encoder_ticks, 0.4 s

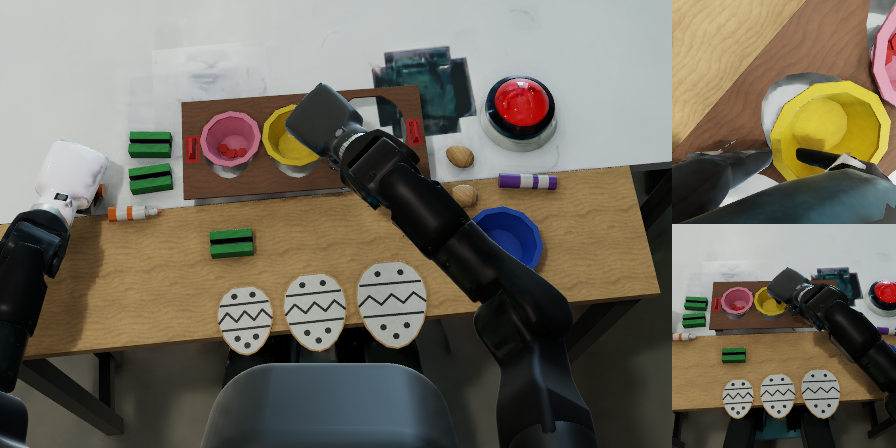R joints -64 -9 40 34 -57 -5 35, 593 29 73, 7 8 -99, 66 74 11, 17, tips -30 107 169, -35 145 182, -33 98 111, -53 109 113, -68 107 107. L joints -40 43 -30 33 61 -10 -6, 556 360 15, 2 26 -97, 96 -27 -5, 16, tips -26 131 117, -19 178 119, -5 129 78, 15 132 75, 29 136 74. Camera 20 3 1215, 37 0 -93, 0 -100 0
1323,1948,2500,2431,1394,1994,2446,17,-30,107,169,-35,145,182,-33,98,111,-53,109,113,-68,107,107,1593,2543,1701,2420,2740,1936,1977,16,-26,131,117,-19,178,119,-5,129,78,15,132,75,29,136,74

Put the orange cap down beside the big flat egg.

1325,1949,2502,2430,1393,1997,2445,22,-30,107,169,-35,144,182,-33,98,111,-53,109,113,-68,107,107,1583,2552,1656,2422,2712,1956,1990,0,-26,131,117,-19,178,119,-5,129,78,15,132,75,29,135,74
